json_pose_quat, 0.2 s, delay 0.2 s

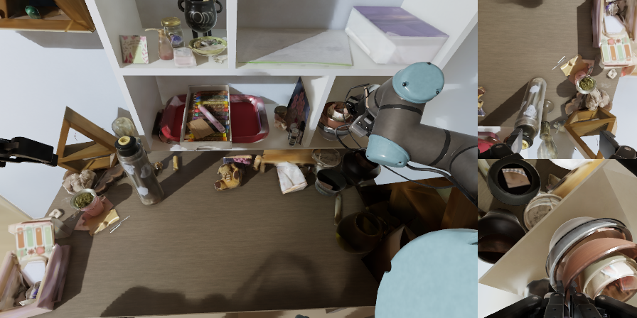R 626 -416 305, 60 -18 -78, 61 73 30, 7. L 374 369 423, 45 0 -89, 0 100 1, 87. Camera 81 -3 765, 64 -5 -76, -5 -100 3
{"right": {"position": [0.626, -0.416, 0.305], "rotation": [0.331, 0.366, 0.869, 0.035], "gripper": 0.007}, "left": {"position": [0.374, 0.369, 0.423], "rotation": [0.232, 0.001, 0.973, 0.003], "gripper": 0.087}}

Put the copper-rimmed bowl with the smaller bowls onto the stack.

{"right": {"position": [0.624, -0.418, 0.301], "rotation": [0.326, 0.366, 0.871, 0.035], "gripper": 0.020}, "left": {"gripper": 0.088}}
